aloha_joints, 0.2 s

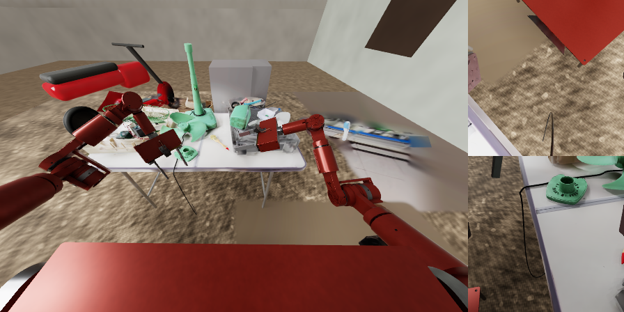R joints 157 -89 -100 -54 69 88 -55, 576 -23 222, 16 88 -44, 98 -17 0, 94. L joints -152 -71 139 -69 -84 107 86, 484 272 124, -33 -38 -86, -76 65 1, 94. Torso joints 589. Base. Head 0 46. Camera 111 2 609, 69 0 -72, 1 -100 0
[-2.653, -1.245, 2.424, -1.205, -1.470, 1.866, 1.506, 1.00, 2.732, -1.558, -1.752, -0.944, 1.211, 1.532, -0.964, 1.00, 0.589, 0.000, 0.000, 0.000, 0.000, 0.796]

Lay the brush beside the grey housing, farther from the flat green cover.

[-2.653, -1.245, 2.424, -1.205, -1.470, 1.866, 1.506, 1.00, 2.732, -1.558, -1.752, -0.944, 1.211, 1.532, -0.964, 1.00, 0.589, 0.010, -0.002, -0.003, 0.000, 0.796]
